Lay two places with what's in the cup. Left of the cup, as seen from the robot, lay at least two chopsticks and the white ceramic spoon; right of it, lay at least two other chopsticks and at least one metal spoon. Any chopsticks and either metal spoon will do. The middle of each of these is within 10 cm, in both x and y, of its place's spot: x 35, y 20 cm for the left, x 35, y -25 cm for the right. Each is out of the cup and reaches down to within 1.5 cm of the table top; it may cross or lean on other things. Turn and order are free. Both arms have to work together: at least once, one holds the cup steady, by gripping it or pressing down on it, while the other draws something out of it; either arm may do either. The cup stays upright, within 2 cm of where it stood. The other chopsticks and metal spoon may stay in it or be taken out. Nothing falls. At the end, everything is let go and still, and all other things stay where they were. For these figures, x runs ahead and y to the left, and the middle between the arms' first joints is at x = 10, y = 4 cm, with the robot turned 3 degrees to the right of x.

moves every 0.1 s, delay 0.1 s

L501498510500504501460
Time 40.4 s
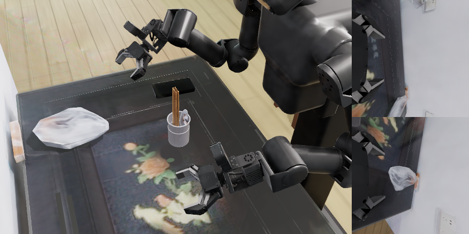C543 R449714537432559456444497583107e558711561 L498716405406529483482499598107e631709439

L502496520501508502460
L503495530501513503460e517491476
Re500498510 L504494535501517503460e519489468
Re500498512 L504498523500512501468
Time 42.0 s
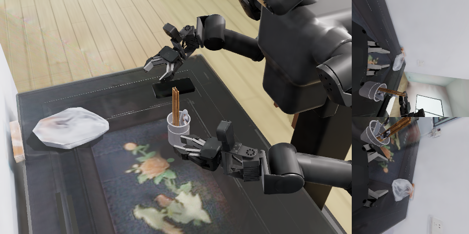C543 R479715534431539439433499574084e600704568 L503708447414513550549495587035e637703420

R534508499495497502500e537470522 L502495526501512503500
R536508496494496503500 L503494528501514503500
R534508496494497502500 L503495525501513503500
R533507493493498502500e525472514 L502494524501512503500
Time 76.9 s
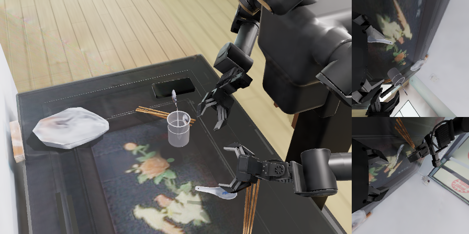C543 R525723483454518413424441528070e581686607 L531735448420539546520445581107e658691423

R489496526489513491500 L483505530492515511500
R489497526489514491500 L483505530492515510500
R488495525488514491500 L483506530492516510500
R488496526488514491500 L482504529492516511500
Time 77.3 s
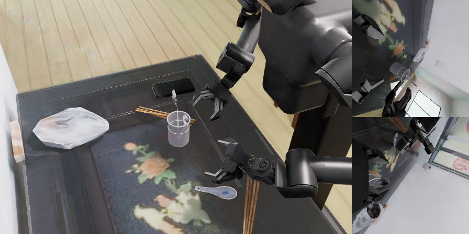C543 R520720493440511421425458551070e587682609 L525738460426534558545460580107e648696418

R488495526489514492500 L483505528492515511500
R489496526489514491500 L483505529492515511500
R489495525489513491500 L483505528492514510500
R493498516493508495500 L488501518495508507500
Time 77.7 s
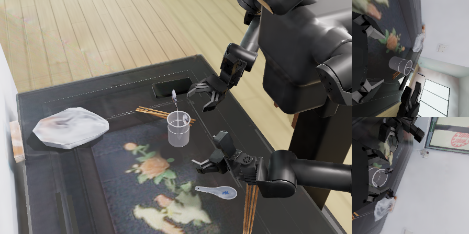C543 R516718502428507431432476569070e592680609 L520740470434531569564476573107e638701415

R494498513494507496500e512498496 L489500515496507506500
R493497515493508495500 L490503517495509506500
R494497515494508496500 L489502517496508506500
R495498511496506497500 L492501512497506505500
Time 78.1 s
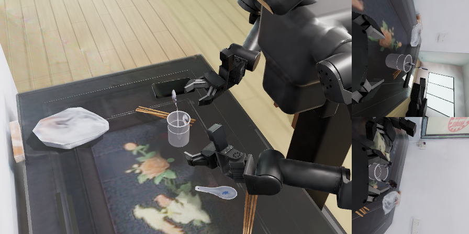C543 R512716509420506440440490579070e597679608 L515742479441531575576489564107e629704415

R496498509497505497500 L494501510498505503500
R496497508497504498500 L495501509498504503500
R497497507497503499500 L495500508498503503500
R497498506497503499500 L496501507498503502500
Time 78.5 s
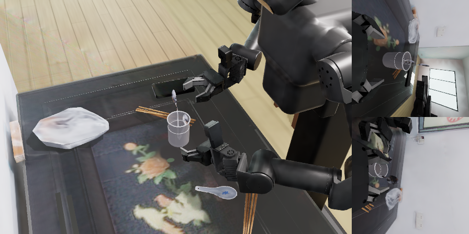C543 R511715512417506445444496583070e599678607 L513742482445531578581495559107e624706415

R498499506498503499500 L496500507499503502500
R498499506499502499500 L497500507499503502500
R497499506498502498500 L497501506499503502500
R498498504498502499500 L497500505499502502500
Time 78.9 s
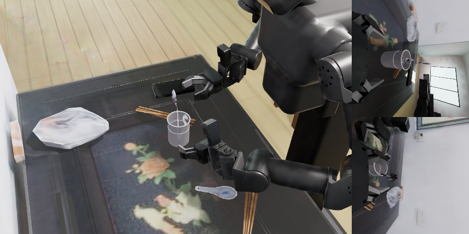C543 R510715514415507447447499585070e600678607 L512743485447531579583499556107e621706415

R499498502 L498500503
L499499502
hold
hold
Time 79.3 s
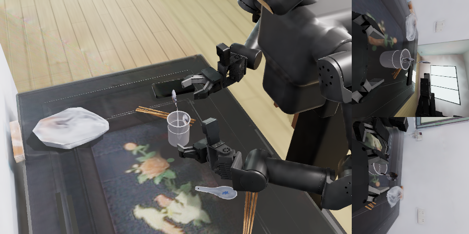C543 R510715515415506448448500585070e600677607 L511743485448531580584500555107e620707416

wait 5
L492504513
L484508524
L487504521
R490502494500500500486 L486503520500500500490
R479505487500500500486 L482506525500500500490
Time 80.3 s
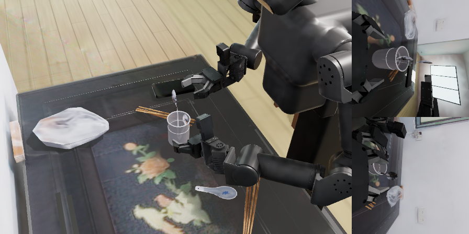C543 R509715515415506448448500585070e600677607 L507745492448531580584500555107e616709420

R482503489500500500491 L486502521501501500492
R481502488 L489500515
R476503484 L490501514
R479501486 L494500511500500500486
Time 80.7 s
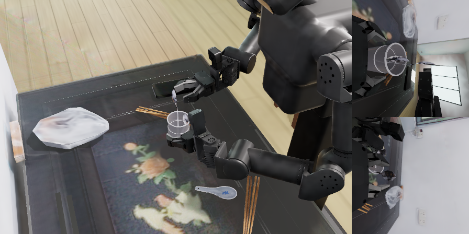C543 R501716511414507449449500586057e596684604 L501747500448531580584500554097e609711425

R486499490 L498499504500500500486
R494501495500499500460 L499500499500500500478e496498492
R498501498500499500460 L500500499500500500485e497498492
R500502499500499500460e503501497 L500501498499500501491
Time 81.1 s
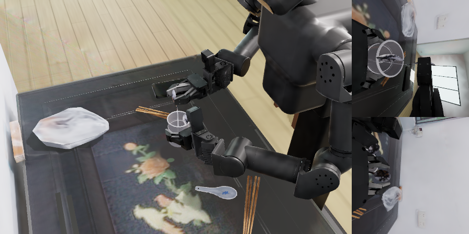C543 R496716507414506449449500586040e593689601 L500746503448531580584500554079e607711426

R500501499500500500466e504501497 L500501499500500500492
R500501500500500500466 L500502499500500499493
R501501500500500500466 L500502499500500500493
R500486501
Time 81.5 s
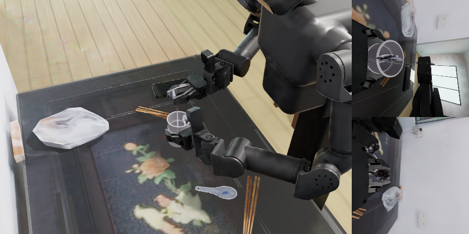C543 R496716507414506449449500586035e594689601 L500746502448530580584500554078e607711426

R499471503
R498472503
R499473504
R499468505
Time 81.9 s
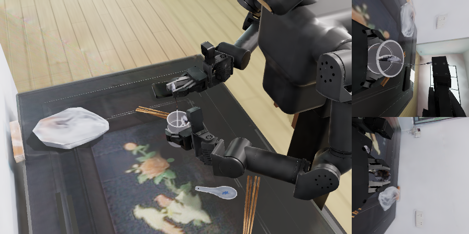C543 R495708508415506448448501586035e594686603 L500746502448530580584501554078e606711425

R498464504 Le497498492
R499476503e505494503 Le497498491
R499481503e506496501
R499482503
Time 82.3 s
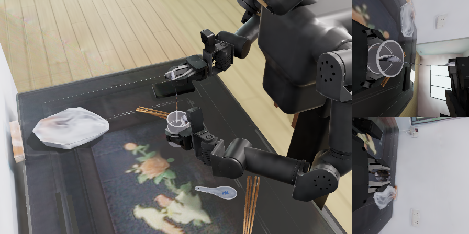C543 R495697510415506448448500586035e594683606 L500746502448530580584501554078e606710424

R499481502
R499484502
R499487502
R500489501
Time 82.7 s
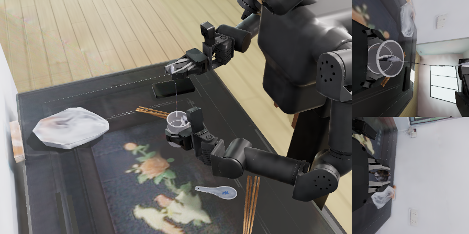C543 R495691510415506448448501586035e594681607 L500746502448530580584501554078e605710423

R500491501
R499492501 Le497498493
R499493502 Le497498492
R500492501
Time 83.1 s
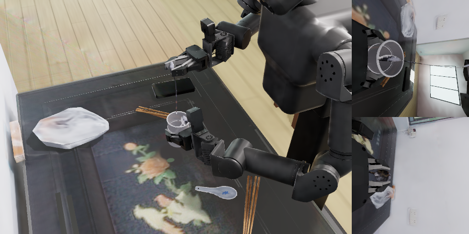C543 R494688511415506448448501586035e594680608 L500746502448530580584501554078e605710423

R500493501
R499495501e495497504
R499498501e496497504
R500498500
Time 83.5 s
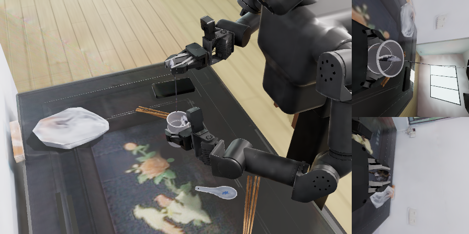C543 R494687511414507449449501586035e593680609 L500746502448530580584501554078e605710422

R500498500
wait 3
R488499504
R476499508
R467500512500500497490
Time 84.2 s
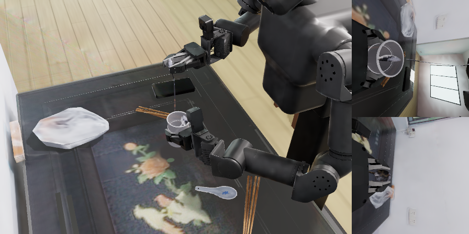C543 R492686512415506448448501586035e592680609 L500746502448530580584501554078e605710422

R465499513499501494490
R472497510500502496490
R475503513499502492490
R474512518497502486490
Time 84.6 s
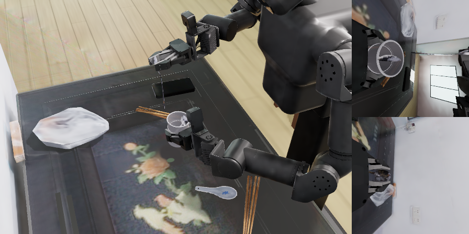C543 R480687516415514449450508586035e585684608 L500746502448530580584501554078e605710422

R478507516498503491490
R493514515498503491490
R506526516497503486490
R507525515498503488490
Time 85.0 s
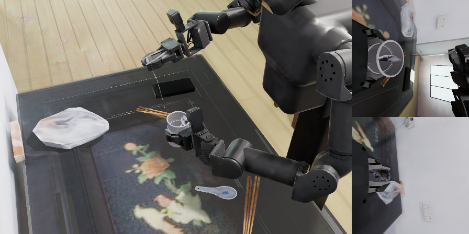C543 R475693522417526451455520587035e583685608 L500746502448530580584501554078e605710422

R511523513498503488490 Le497498493
R517528513497502485490 Le497498493
R515523512497502488490
R515523512497503488490 L501501500500500499529
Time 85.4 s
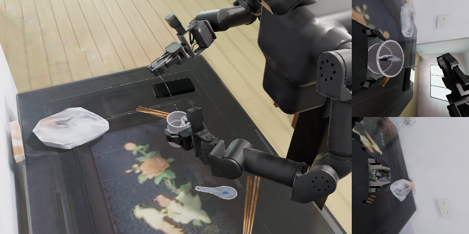C543 R480703527421539452463531587035e589682609 L500746502448530580584501554078e604709421

R519528513497503485490 L501501500500500499529
R515524512498502487490 L500496502501500501522
R515524512498502487490 L499494503501500501506
R518527513497503485490 L499496502
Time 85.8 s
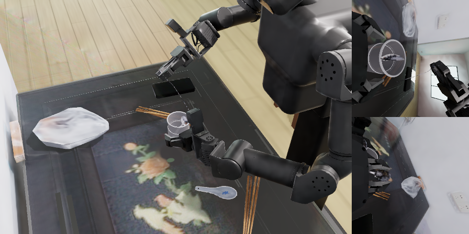C543 R486712531428551452472542587035e593680609 L500748502448531580584500554107e604709420

R516524512498503488490 L499497501
R515524512498502488490 L507496489
R518528512497503485490 L514494478
R514524512498503488490e506498498 L514497478
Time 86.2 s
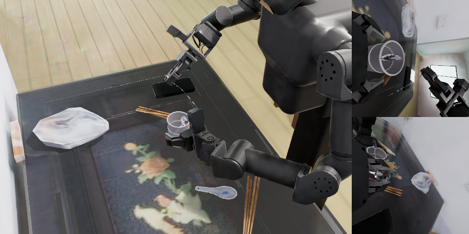C543 R493722535437562452484550585035e596677610 L502746500448531580584500554107e606708418

R512522509498502489490e503501498 L514490480
R512525508497502488490 L516482478
R511527509497502487490 L517480474
R509525506497502487490 L514475480
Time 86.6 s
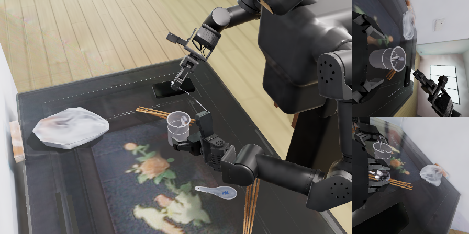C543 R498732539448570451496555583035e597677610 L507740491448530580584500554107e612705410

R506523504497502488490 L510470486
R505523503497502488490 L508465489
R503515502499501492490 L505479492
R502516501499501493490 L502493496
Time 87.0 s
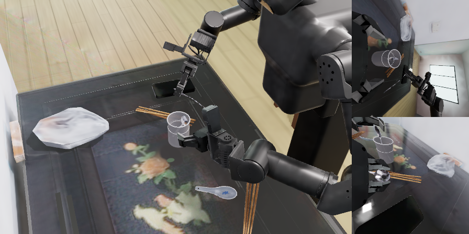C543 R501741541458576450508558581035e592678611 L511729485448531580584500554107e617701404

R503522500497501492490
R502524500498500495490
R500520499
R500514499
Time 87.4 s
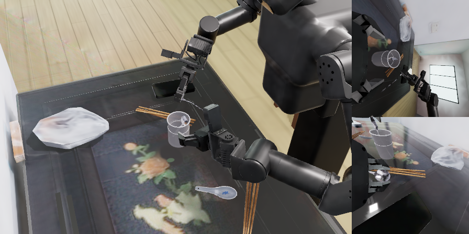C543 R502749541464578449514559580035e589680611 L512728484448531580584500554107e618700403

R500510499
R500505499500500499514
R500502499500500499514
R500500499500500500512e503504496
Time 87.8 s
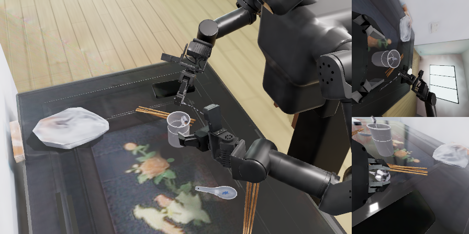C543 R502752541464578449514558580040e588681610 L512728484448531580584500554107e618700403

Re503503496
hold
hold
hold
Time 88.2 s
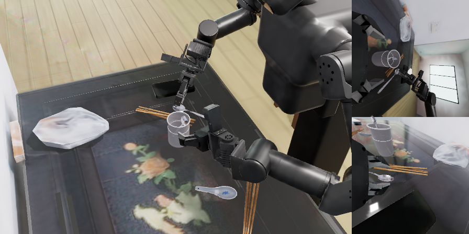C543 R502752541464578449514558580048e589681609 L512728484448531580584500554107e618700403

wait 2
R502490503
R504480505
R505472506
R505467506
R504468505
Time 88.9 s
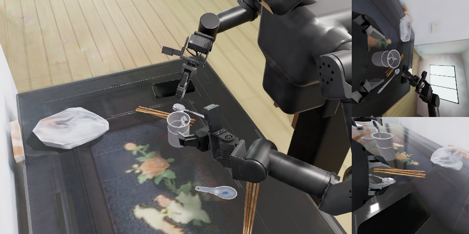C543 R503743543464578449514559580048e591678611 L512728484448531580584500554107e618700403

R503479504
R504484506500500500540
R506484507500500500540
R506486507501500500530
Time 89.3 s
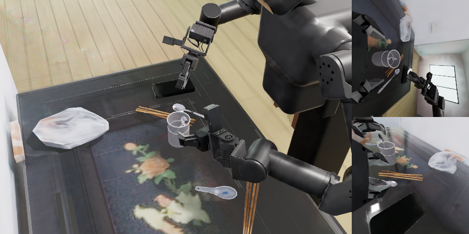C543 R504734545464578449514559579069e593674613 L512728484448531580584500554107e618700403

R505489506501500500512
R504491504
R504493503
R504495503
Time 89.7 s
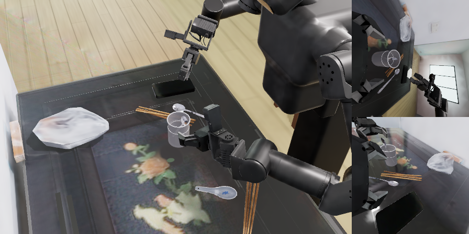C543 R505730547464578449514559580090e595671614 L512728484448531580584500554107e618700403

R503495503
R503495502
R503495502
R503496502
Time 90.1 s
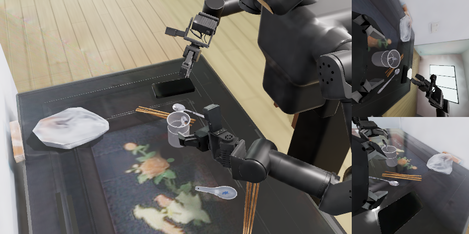C543 R506727548464578449514559580090e596669614 L512728484448531580584500554107e618700403

R502498501
hold
hold
hold
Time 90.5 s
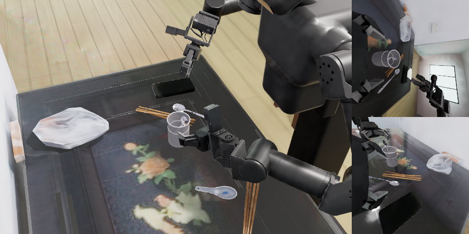C543 R506727548464578449514558580090e597669614 L512728484448531580584500554107e618700403

hold
hold
hold
hold
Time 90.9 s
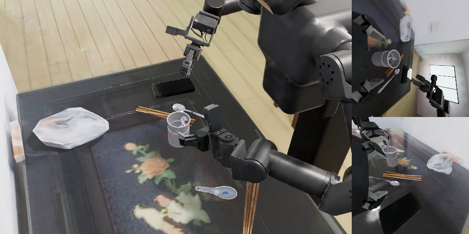C543 R507727548464578449514558580090e597669614 L512728484448531580584500554107e618700403

hold
hold
hold
hold
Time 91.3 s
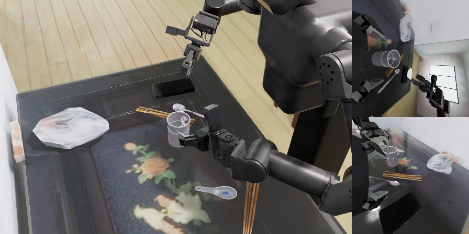C543 R507727548464578449514558580090e597669614 L512728484448531580584500554107e618700403

hold
hold
hold
hold
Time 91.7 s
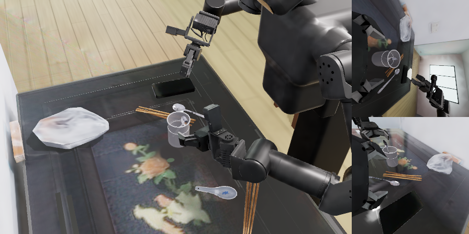C543 R507727548464578449514558580090e597669614 L512728484448531580584500554107e618700403

done
